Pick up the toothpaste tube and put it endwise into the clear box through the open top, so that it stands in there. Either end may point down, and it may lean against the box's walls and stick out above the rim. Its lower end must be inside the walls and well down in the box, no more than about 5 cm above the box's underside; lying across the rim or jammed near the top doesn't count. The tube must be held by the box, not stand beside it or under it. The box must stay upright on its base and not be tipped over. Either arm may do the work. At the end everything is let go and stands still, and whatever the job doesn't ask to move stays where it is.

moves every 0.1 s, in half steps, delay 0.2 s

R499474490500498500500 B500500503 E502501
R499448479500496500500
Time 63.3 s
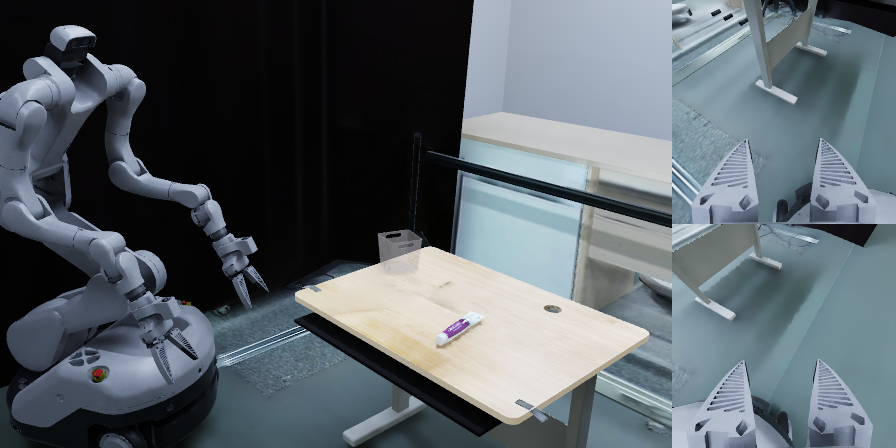C520 R396755665546587480463498407119e287651714 L435756772553583483467501405119e328651822 E500530

R495420463499494498493
R491404457499490498493
R489394446499488498491
R489390440499486498495
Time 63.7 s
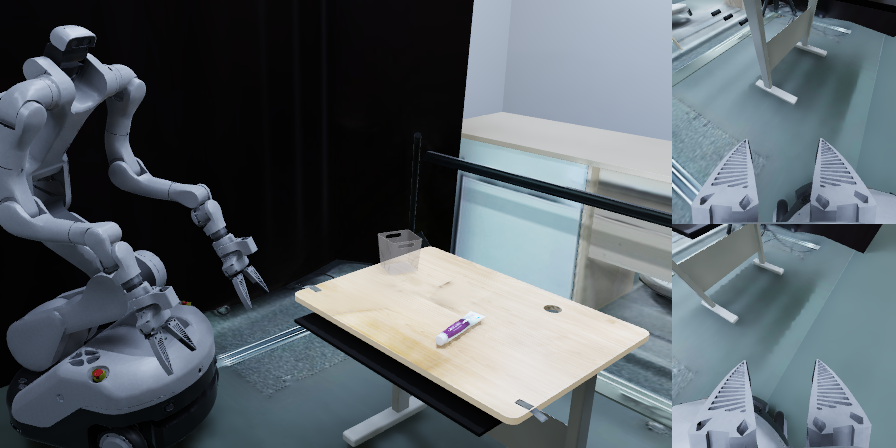C520 R396740659548586483468499405112e285651707 L435756772553583483467501405119e328651822 E500530

R493390432497484497492
R497390427496482495494
R495394421497482497492
R496398417497482497495
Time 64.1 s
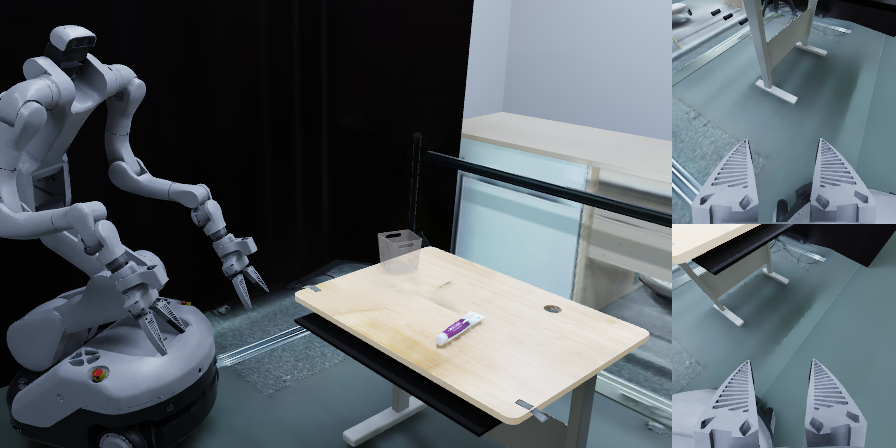C520 R394719647551585489478500402100e281650691 L435756772553583483467501405119e328651822 E500530

R496402410496480495492
R494406406494480496494
R492414399495482498492
R490422400497482499495
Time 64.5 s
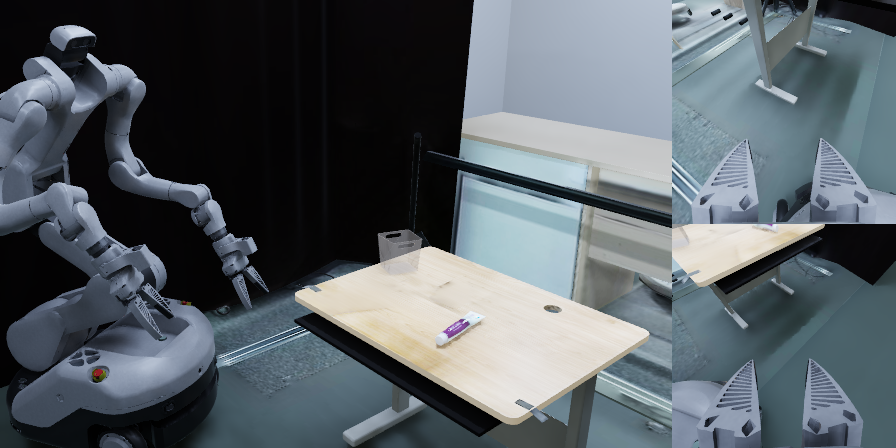C520 R394699631555583495491500400088e279642669 L435756772553583483467501405119e328651822 E500530

R491426393497482497500e488418407
R492428388497482497500e494416417
R486438384496486499500
R489440385497488497500
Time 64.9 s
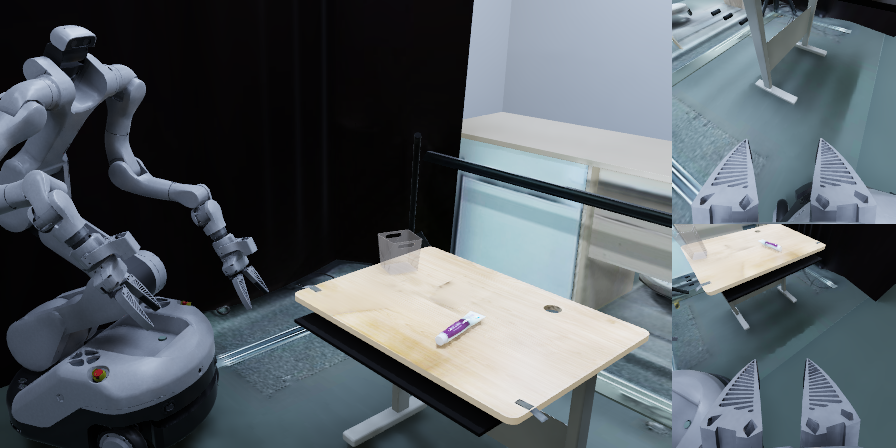C520 R392684611557582502505499400083e278628651 L435756772553583483467501405119e328651822 E500530

R495442396496490495500
R496452406497492497500
R497466427497494499500
R501466436497496499500e525458474
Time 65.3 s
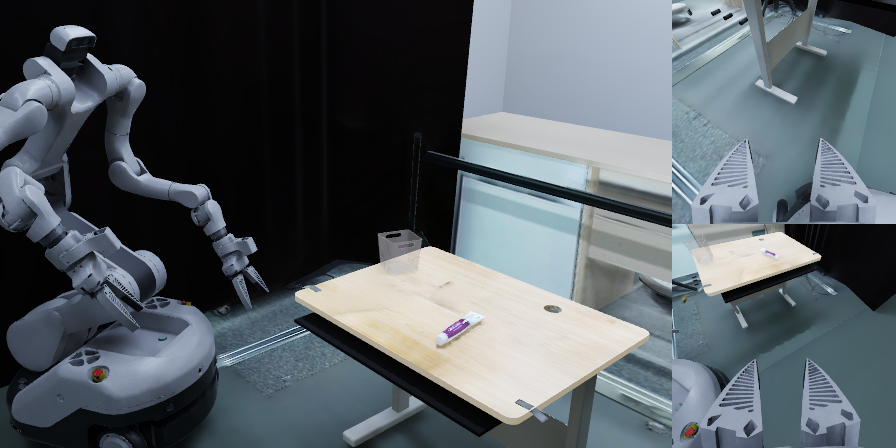C520 R390675592558582506512499401083e281616641 L435756772553583483467501405119e328651822 E500530

R501478466e513472483
R502482482
R504494499
R504496501
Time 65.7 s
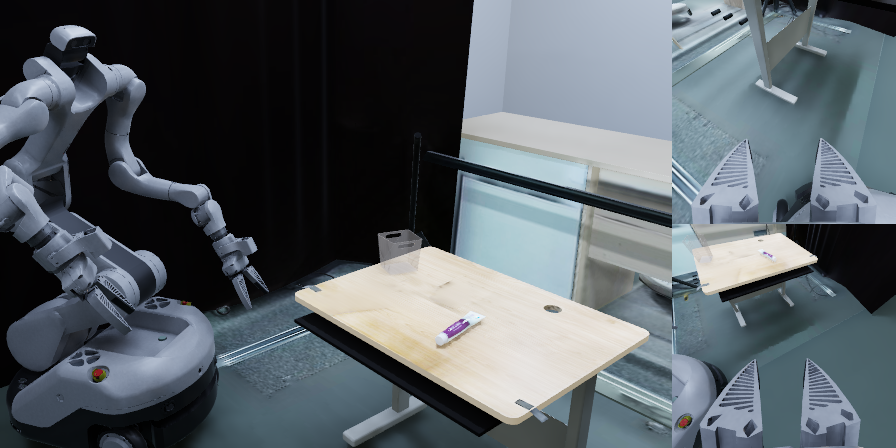C520 R389671584557582506514498401083e285611638 L435756772553583483467501405119e328651822 E500530

R503496501
hold
B504497506
B508494511
B511491515
B514488518
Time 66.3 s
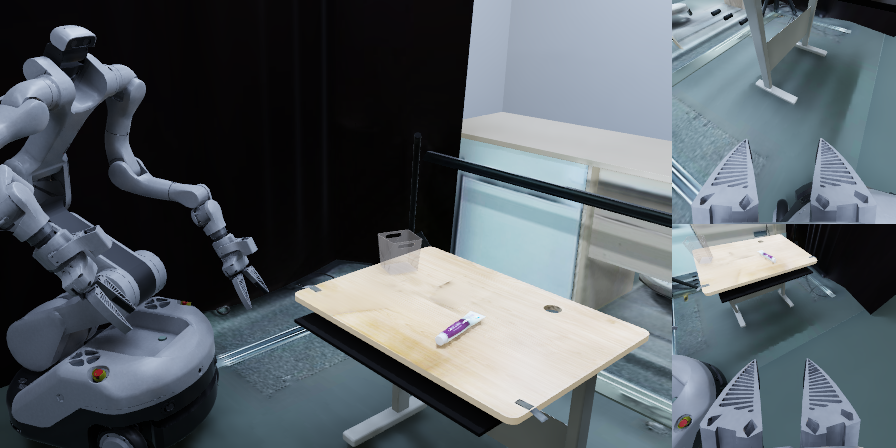C520 R391671584558581506514498401083e286611637 L435756772553583483468501405119e327651821 E500530

B516486518
B517485518
B517485518
B517485518
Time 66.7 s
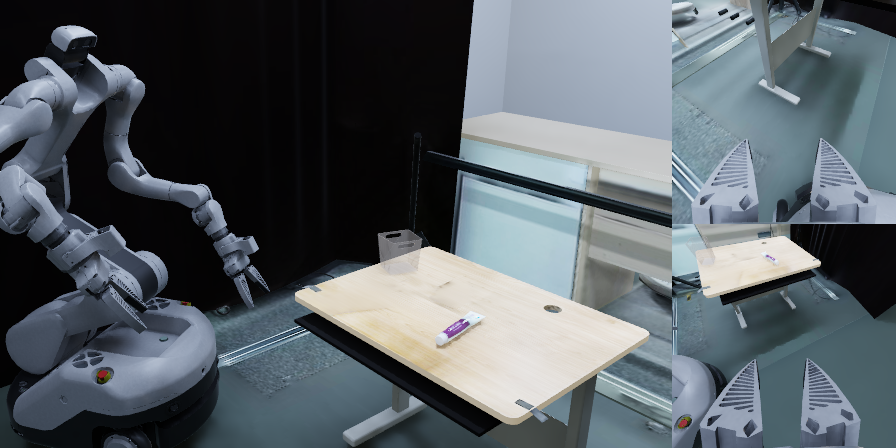C520 R399671584558581509518498402083e292611633 L437756774554583485471501404119e327651819 E500530

B517485518
B517485518
B517485518
B517485518
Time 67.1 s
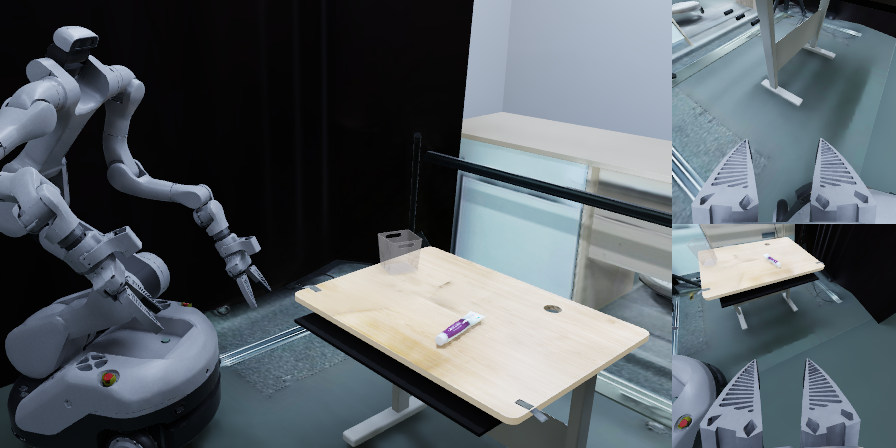C520 R408671583557581511522498402083e299611628 L439756774554583487475501403119e327651815 E500530

B517485518
B517485518
B517485518
B516485518
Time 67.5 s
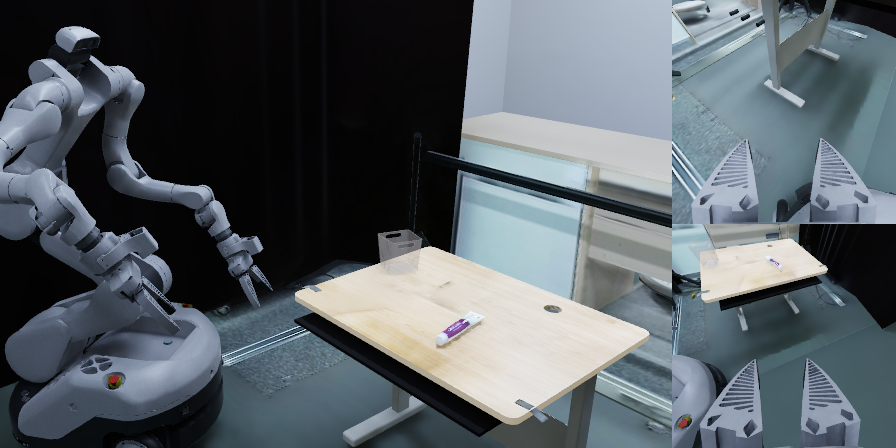C520 R417671582557581513525498403083e306611624 L441756774555583489478501402119e328651811 E500530

B516486519
B516486519
B517486519
B517485518
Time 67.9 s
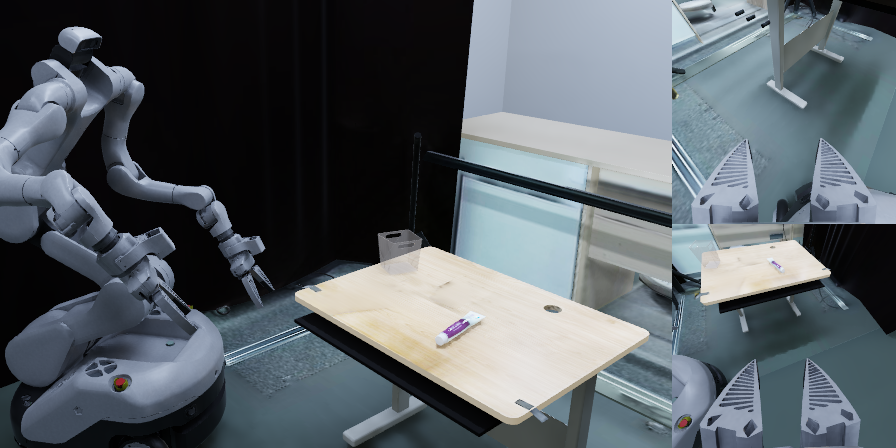C520 R426671582556581515529498404083e314611619 L442756775555583491482501402119e328651808 E500530

B517485518
B517485518
B517485518
B516485518
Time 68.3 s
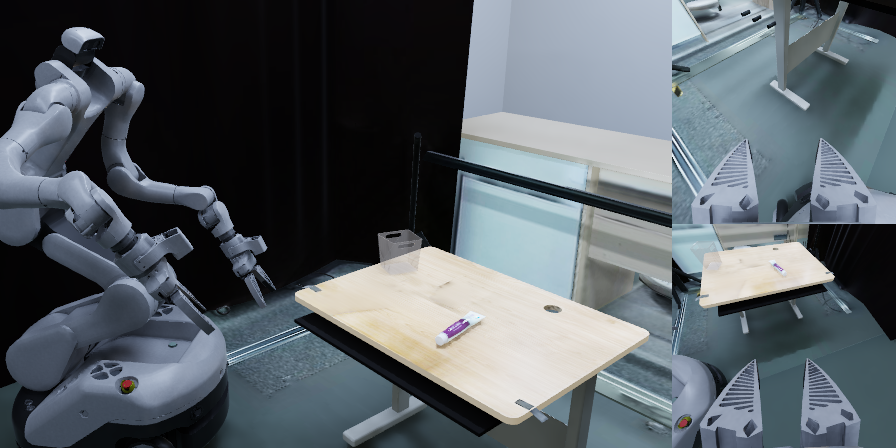C520 R435671582556581517532498405083e322611615 L444756775555583493486501401119e329651804 E500530

B516485518
B516485518
B516485518
B517485518
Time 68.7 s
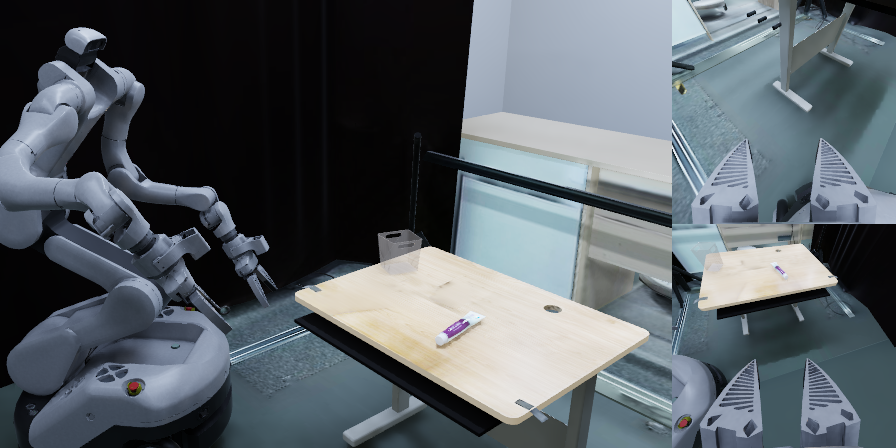C520 R443671583555581519536498407083e329611612 L446756776556583495489501401119e330651801 E500530

B517485518
B517485518
B517485518
B516485518
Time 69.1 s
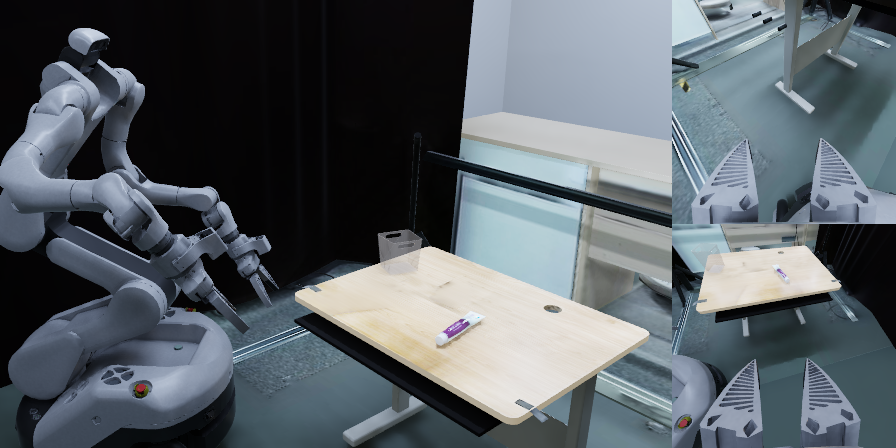C520 R452671583554581521539498408083e337611608 L448756777556583497493501400119e331651797 E500530

B516485518
B516485518
B516485518
B516485518
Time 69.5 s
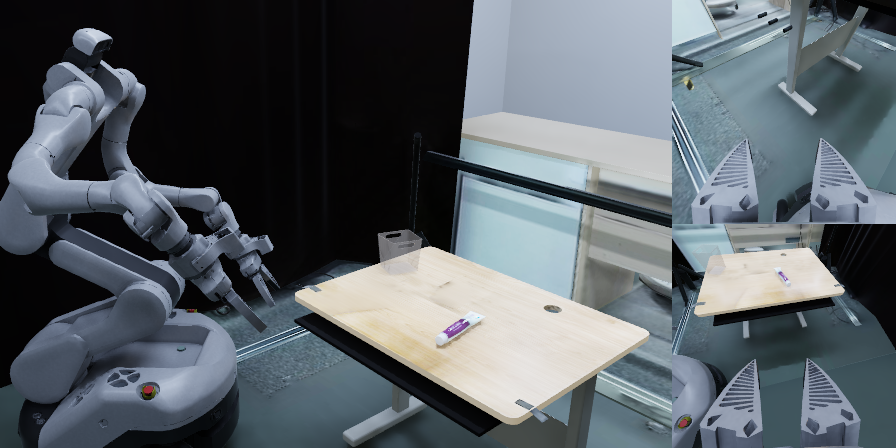C520 R461671584553581523542498409083e345611605 L450756778556583499497501400119e332651794 E500530

B516485518
B516485518
B517485518
B517485518
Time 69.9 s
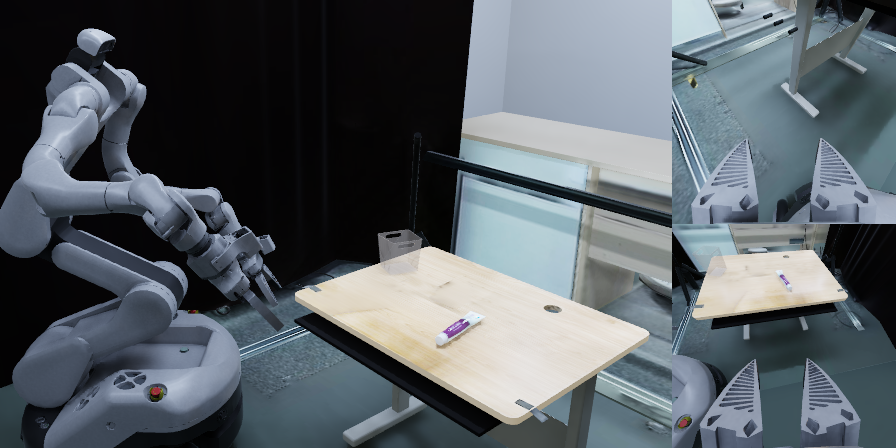C520 R470671586553581525546498411083e353611602 L451756778556583501500501400119e333651790 E500530

B517485518
B516484518
B516484518
B516484519
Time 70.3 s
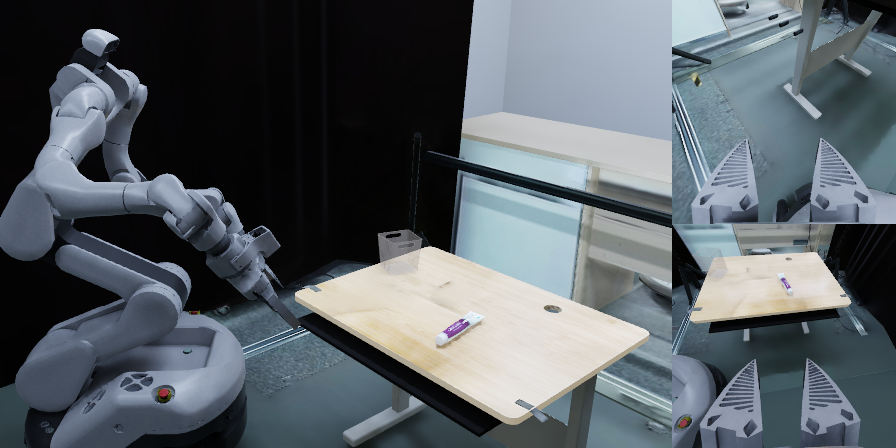C520 R479671587552581527549498413083e361611600 L453756779556583503504501400119e335651787 E500530

B516485518
B516485518
B516485518
B516485518
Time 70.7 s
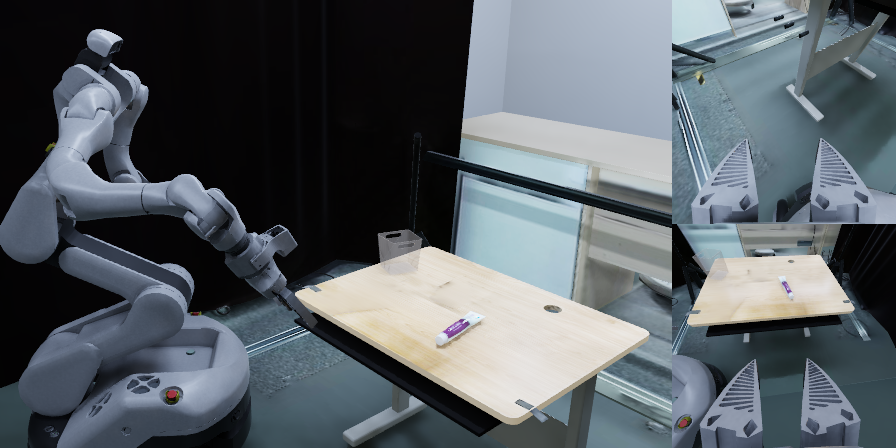C520 R487671589551581529552498415083e370611597 L455756780556583505507501400119e336651783 E500530

B516485518
B516485518
B516485518
B516485518
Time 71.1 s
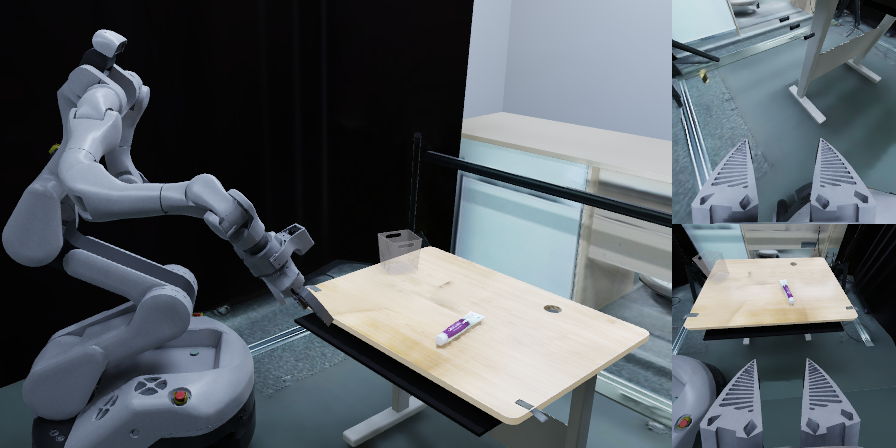C520 R496671592550581530555498416083e378611595 L457756781555583507511501401119e338651780 E500530

B516485518
B516485518
B516485518
B516485518
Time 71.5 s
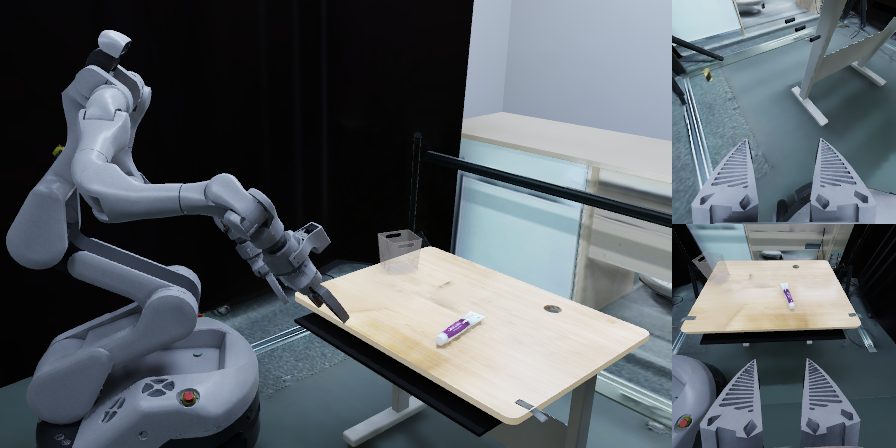C520 R504671594548581532558498419083e386611594 L458756782555583509515501401119e339651777 E500530

B516484518
B516484518
B516484518
B516485519
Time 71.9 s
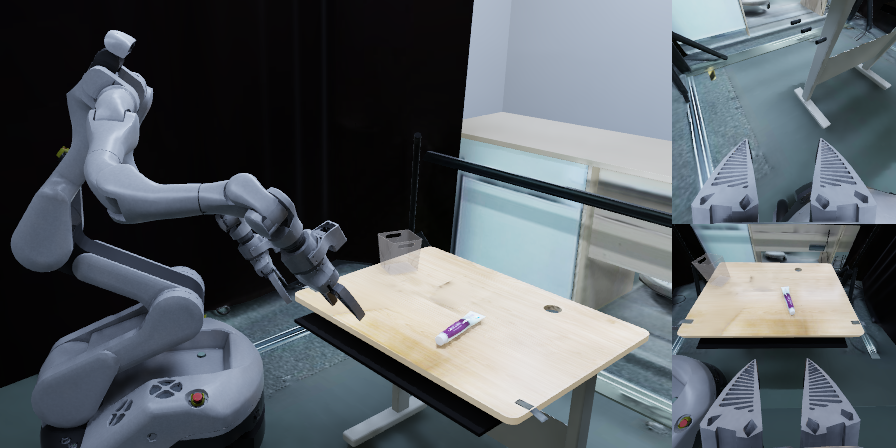C520 R513671597547581534561498421083e395611592 L460756783555583511518501402119e341651774 E500530

B516485518
B516485519
B516485518
B516485518
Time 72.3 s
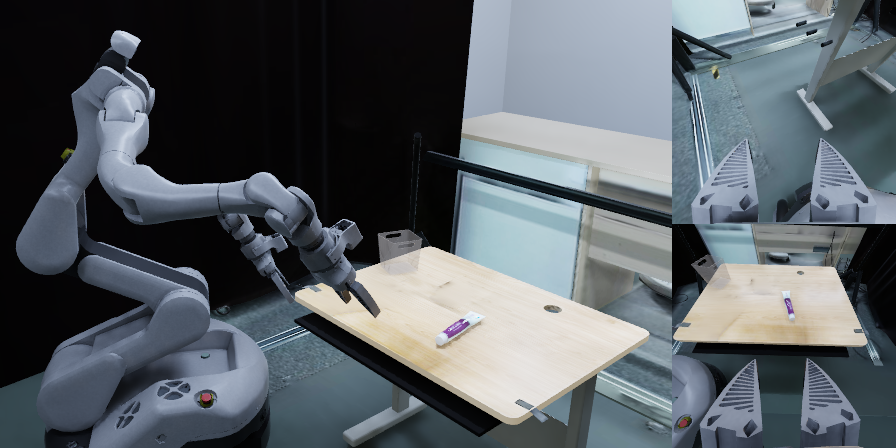C520 R521671601546581536564498423083e404611591 L461756785554583513522501402119e343651771 E500530

B515485518
B515485518
B515485518
B515484518
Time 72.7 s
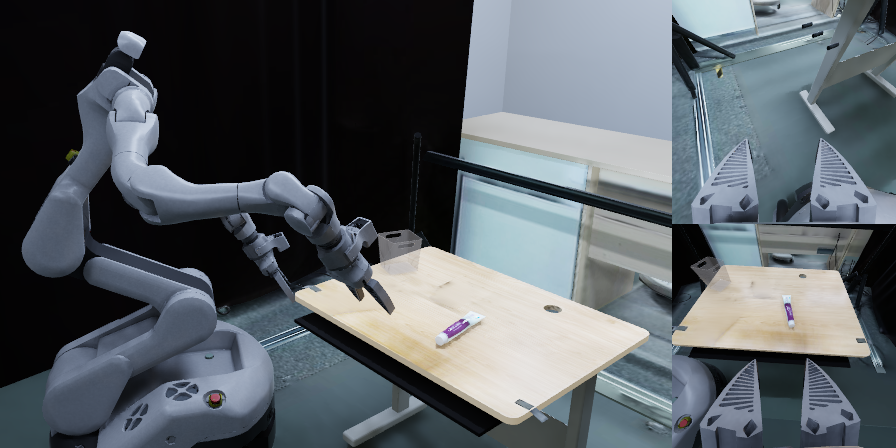C520 R529671604545581537567498425083e412611591 L463756786554583515525501403119e345651768 E500530

B516484518
B516484518
B516485518
B516485518
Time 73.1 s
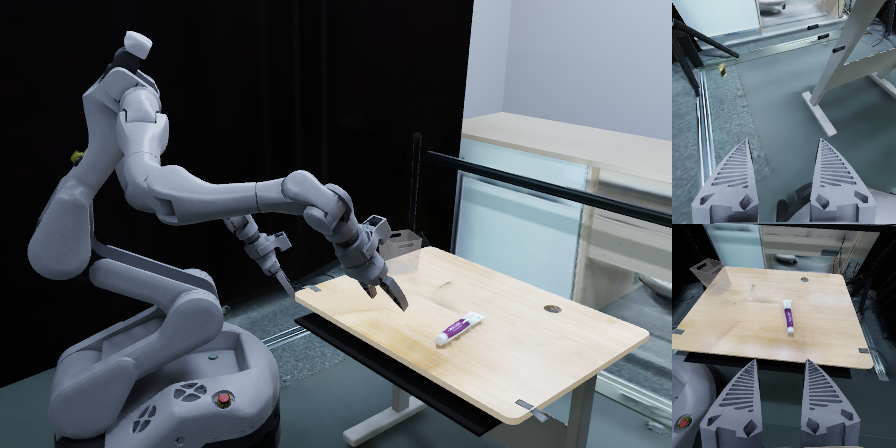C520 R537671608543581539569498428083e421611590 L464756787553583517529501404119e348651765 E500530

B515485518
B515485519
B515485519
B515485518
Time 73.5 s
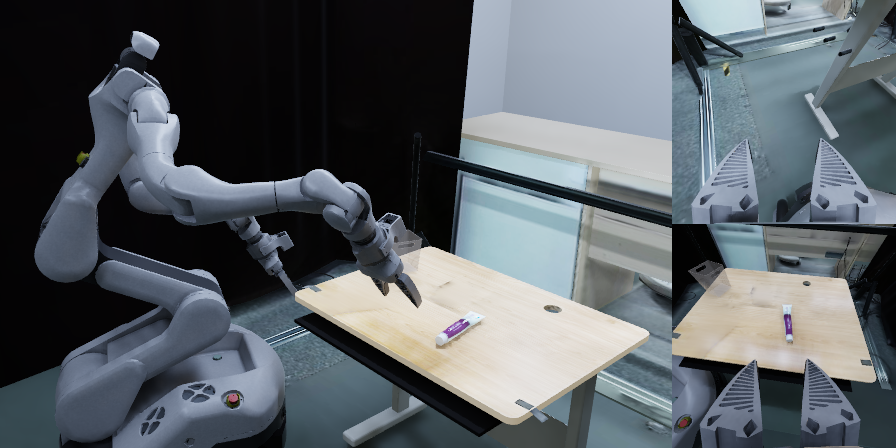C520 R545671612542581540572498430083e429611590 L466756789552583519532501405119e350651762 E500530

B516484518
B516484518
B516484518
B516484518
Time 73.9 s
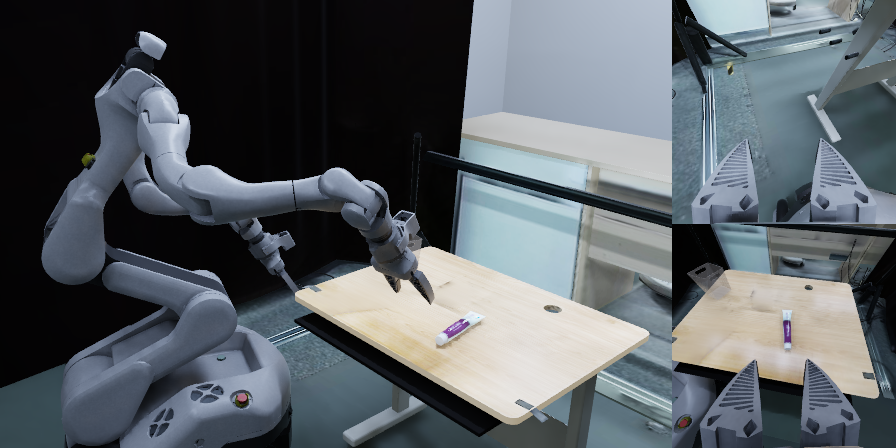C520 R553671617540581542574498433083e438611590 L467756790552583521536501407119e352651759 E500530

B515485518
B515485518
B511488513
B508491507
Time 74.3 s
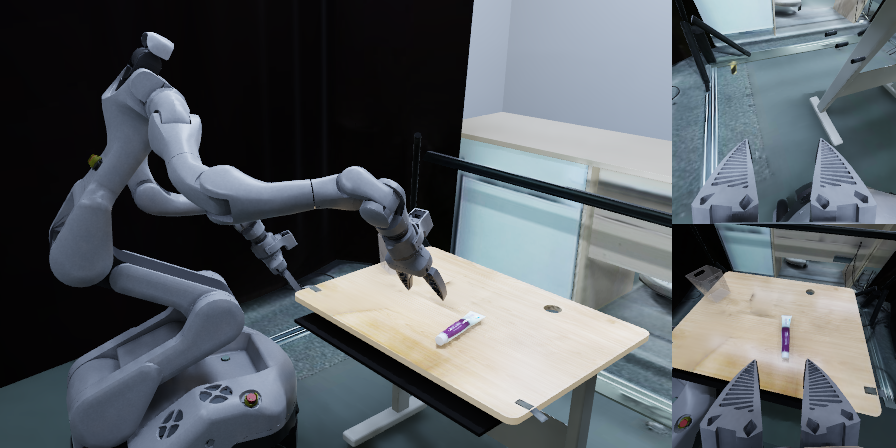C520 R560671621539581543577498436083e446611591 L468756791551583523539501408119e355651756 E500530

B504494503
hold
hold
hold
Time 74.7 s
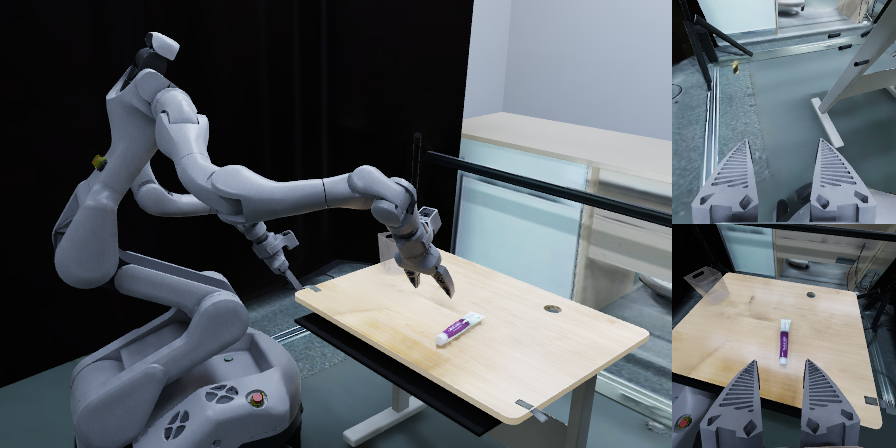C520 R564671623538581544578498437083e450611591 L469756792551583524540501409119e356651755 E500530

hold
R505524504
R510548511500502500500
R519574517501506498500
R525588524501508498500
R524588530501508498500
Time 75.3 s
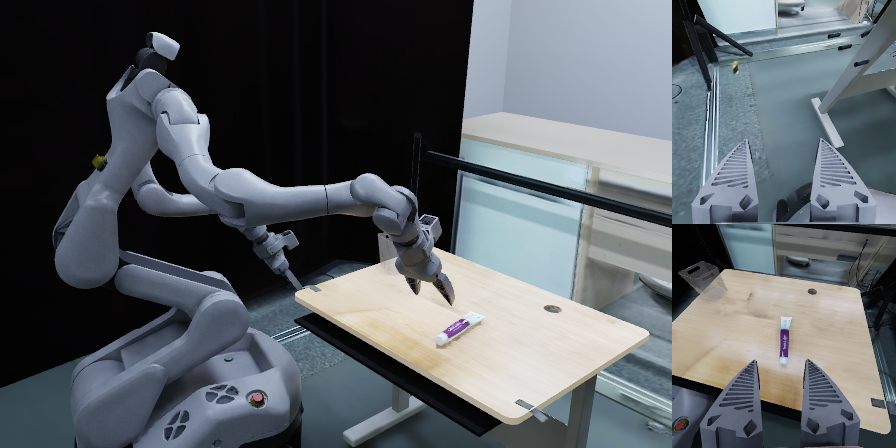C520 R565680625539581543577497436083e451615594 L469756792551583524540501409119e356651755 E500530

R529572530501506498500
R523556527
R525540524
R516520513
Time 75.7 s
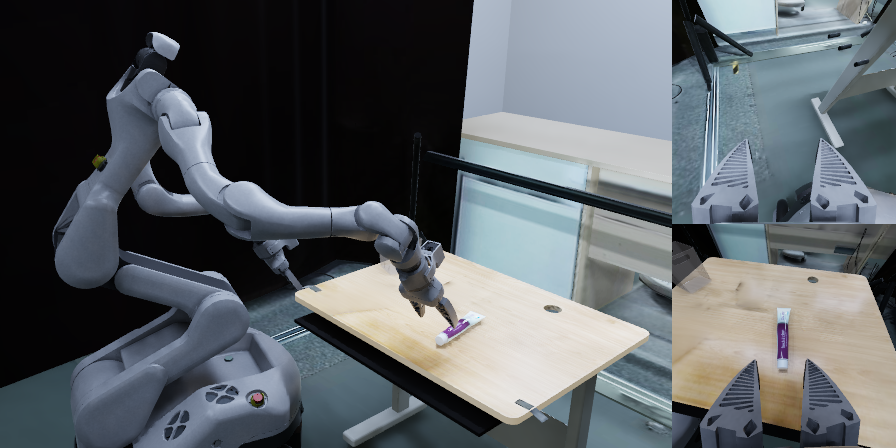C520 R569696630540582541574497433083e453622600 L469756792551583524540501409119e356651755 E500530

R508504506
R503500499
R503500497
hold
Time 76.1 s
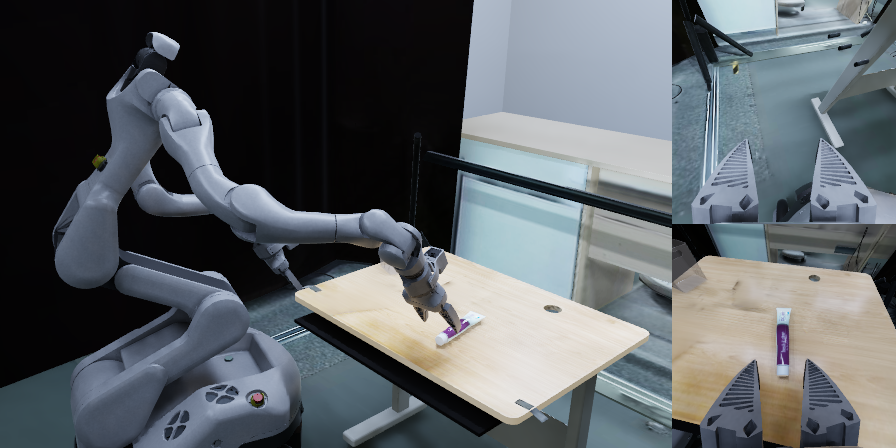C520 R571699632541581542574498433083e455623603 L469756792551583524540501409119e356651755 E500530

hold
hold
hold
hold
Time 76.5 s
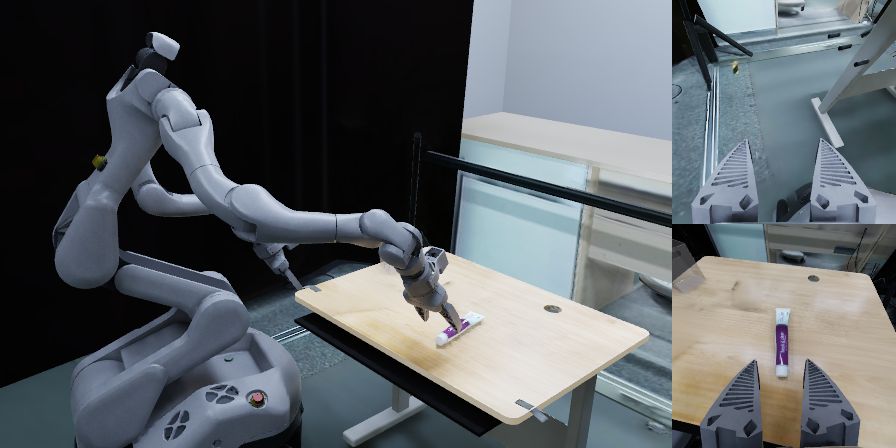C520 R571699631541581542574497433083e455624605 L469756792551583524540501409119e356651755 E500530

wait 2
R509520510500502500500
R517542522
R522544531
R524538530503502499500
R521524522503502499495
R514516517503500499495
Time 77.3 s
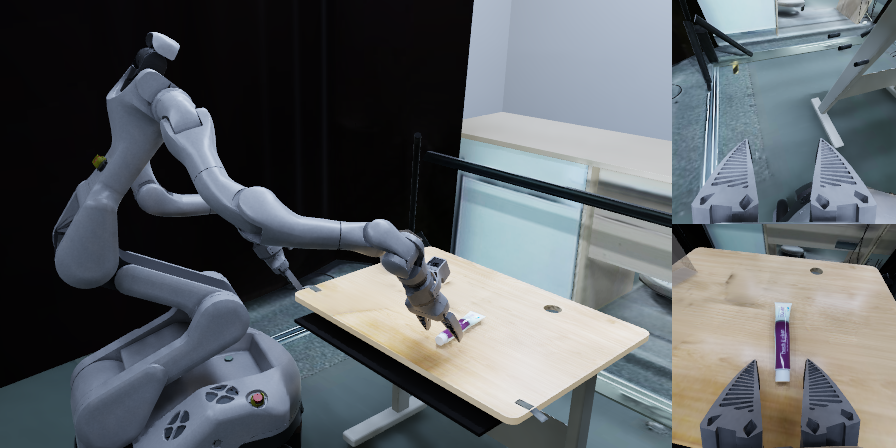C520 R574708635541582541573497432083e458626610 L469756792551583524540501409119e356651755 E500530

R509504508503500499491
R503500503503500499491
R499498502500500500491
R499498502500500500491
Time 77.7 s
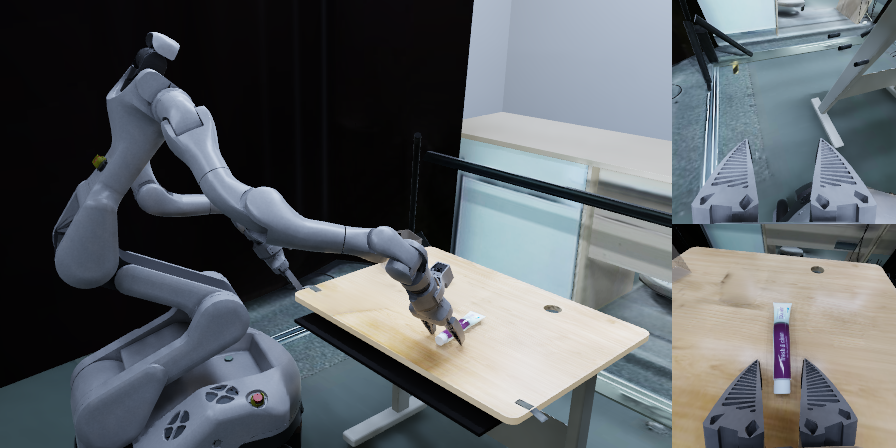C520 R576711637541581541573497432069e460627614 L469756792551583524540501409119e356651755 E500530

R498500499500500500491
R499502497500500500491
R499500497500500500491
R498500499500500500491
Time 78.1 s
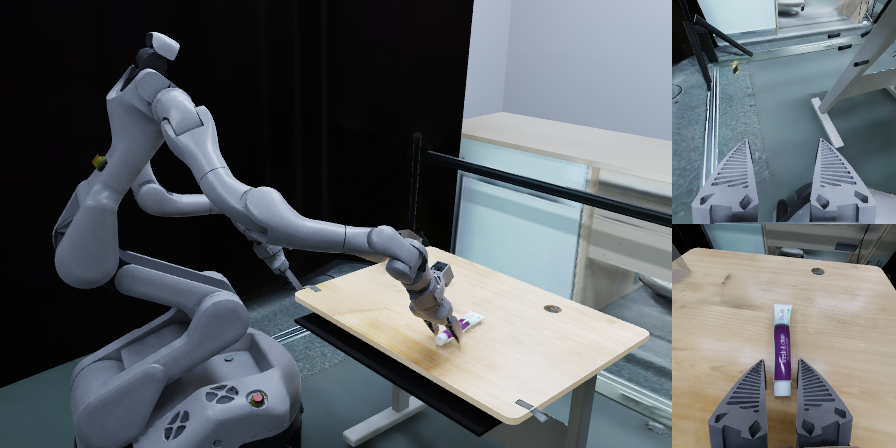C520 R576710637542581542573497432055e460627614 L469756792551583524540501409119e356651755 E500530

R498500499500500500491
R501498498500502500491
R501498498500502500491
R500498500500500500491
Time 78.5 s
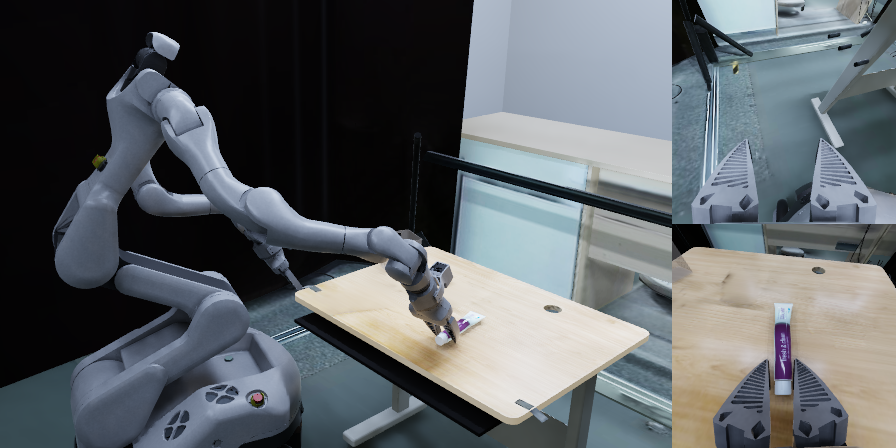C520 R576711637542581541573497432039e460627614 L469756792551583524540501409119e356651755 E500530

R500498500500500500491
R502498501502500501491
R502498501502500501495
R501498503500500500495
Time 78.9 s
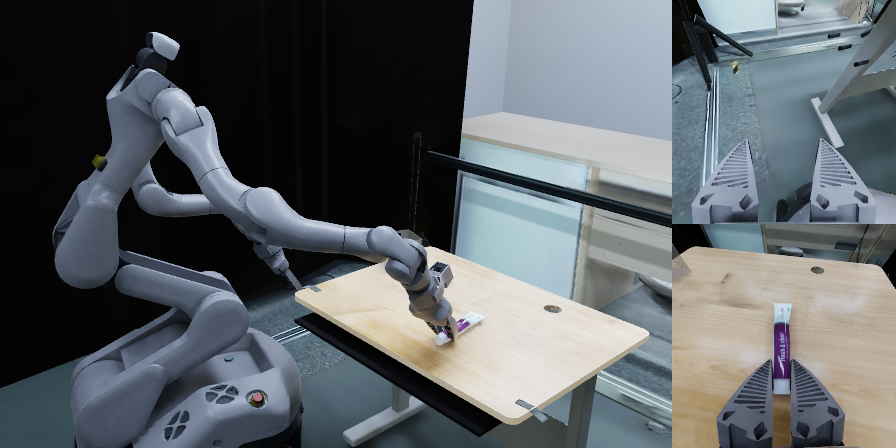C520 R576711637541581541573498432030e460627613 L469756792551583524540501409119e356651755 E500530

R499500506500498500495
R497502501500500500506
hold
hold
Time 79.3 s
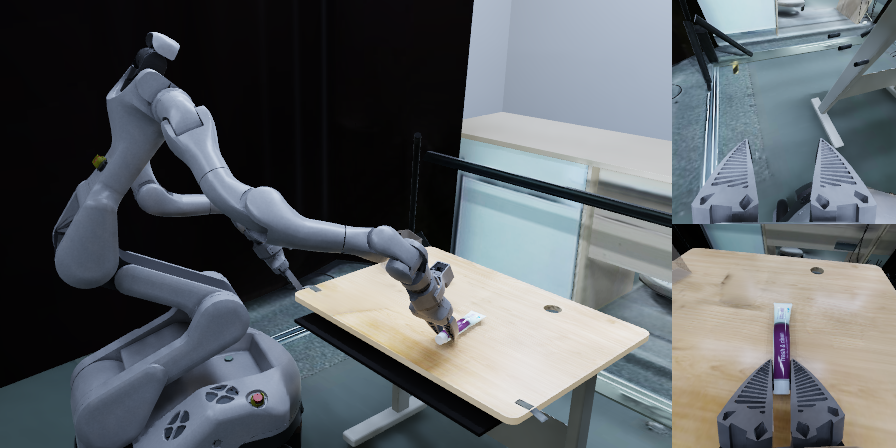C520 R576710637541581542573498432030e460627614 L469756792551583524540501409119e356651755 E500530

hold
R500472511
R499446523
R497420549490482493500
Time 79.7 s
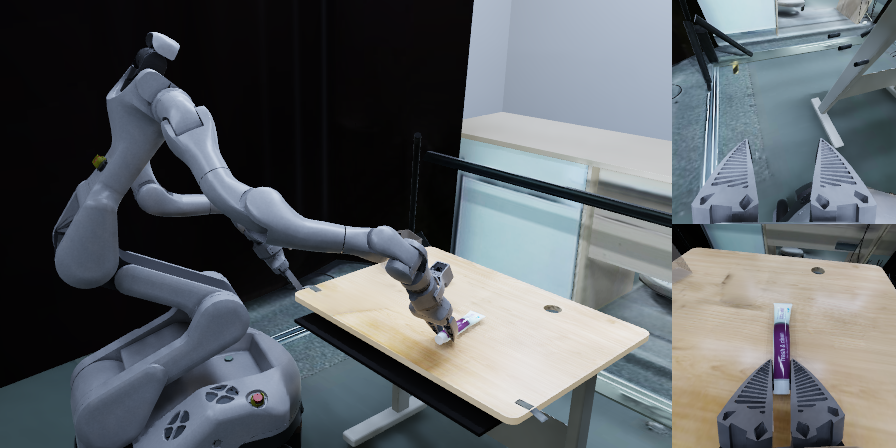C520 R576708639541581542573498432030e460626612 L469756792551583524540501409119e356651755 E500530

R493408567479464489500
R492412579473452486500
R500408585471448481500
R508412588472446479500
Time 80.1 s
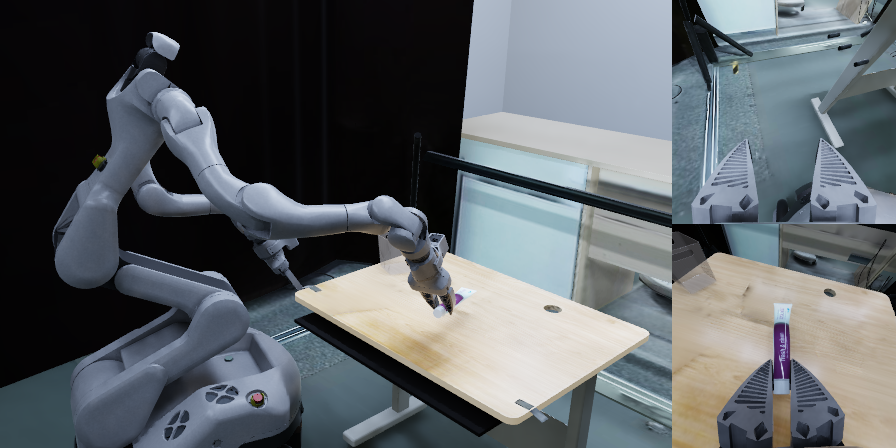C520 R574693652537584540585487449030e461622609 L469756792551583524540501409119e356651755 E500530

R508420588472446479500
R509424586472446479500
R507426586472446479500e545456517
R507428586475446478500e546454520
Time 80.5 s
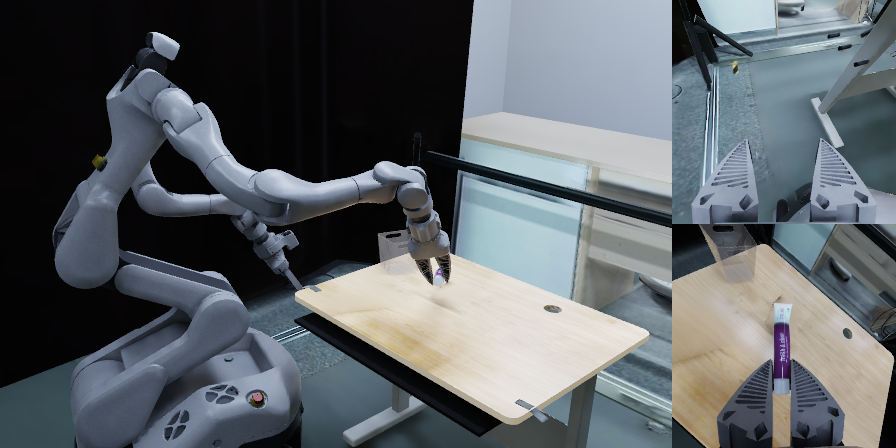C520 R572680669532588535595469489030e468616611 L469756792551583524540501409119e356651755 E500530

R514422578473446477500
R512428579473446477500
R506432587474446480500
R502436586474446480500e545450543
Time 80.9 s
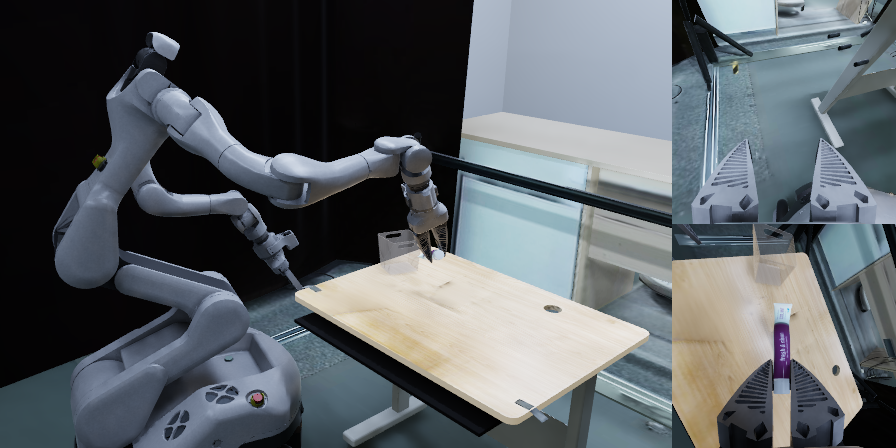C520 R572670685531590529586460532030e476608616 L469756792551583524540501409119e356651755 E500530

R502438586474444480500e545444543
R512424584475446478500
R509428586472446479500
R504436591472444479500
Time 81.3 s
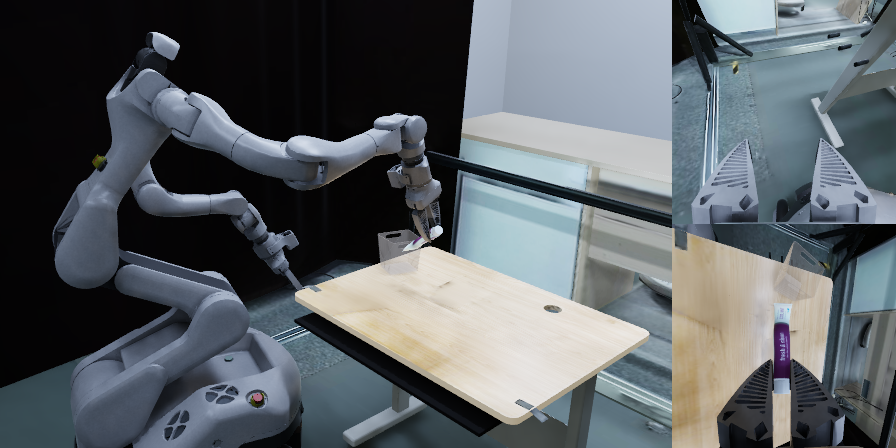C520 R570661701532592523561461569030e484600626 L469756792551583524540501409119e356651755 E500530

R509430595473444477500
R503440604472446479500
R500446611472446479500
R497456623471446481500
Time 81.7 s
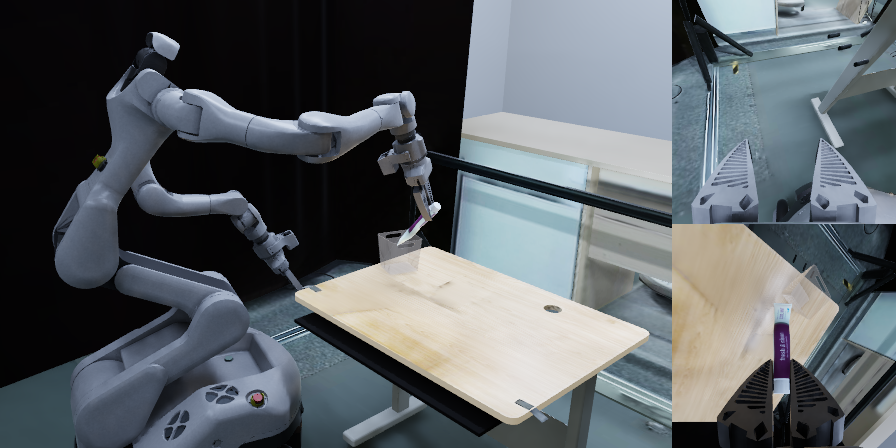C520 R569653718536592517525473593030e490589641 L469756792551583523540501409119e356651755 E500530

R493468632473446482500e498436632
R493478628480456487500e484442628
R498472617486468487500
R495486593492484492500
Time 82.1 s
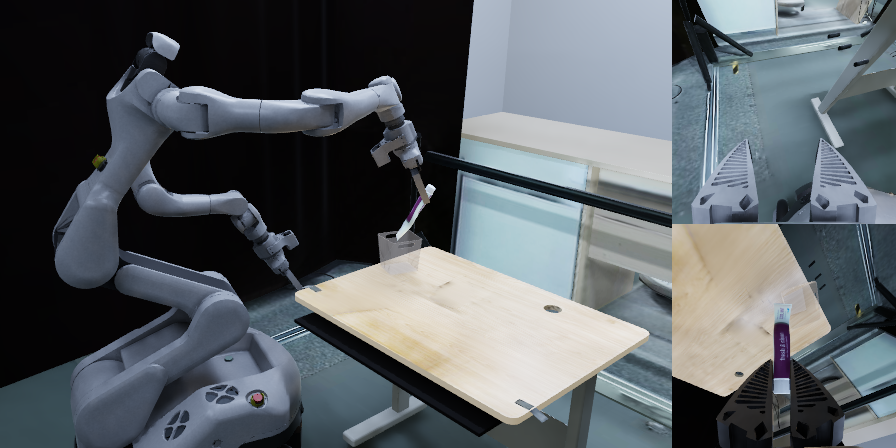C520 R567649741540591513490490599030e490581664 L469756792551583524540501409119e356651755 E500530

R492498570497494497500
R496498535
R496496514
R502496501
